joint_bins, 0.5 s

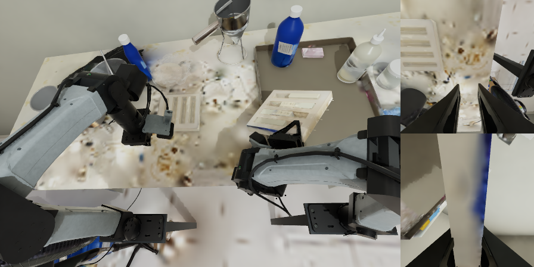R joints 71 104 53 -87 74 20, 221 -189 202, 82 -54 -18, 40 32 86, 24. L joints -16 88 69 -72 0 74, 245 232 183, -1 1 -100, -100 4 1, 32. Camera -2 4 695, 43 12 -90, -4 -99 -15

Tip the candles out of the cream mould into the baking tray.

89 113 119 137 132 64 0 128 128 128 128 128 128 82
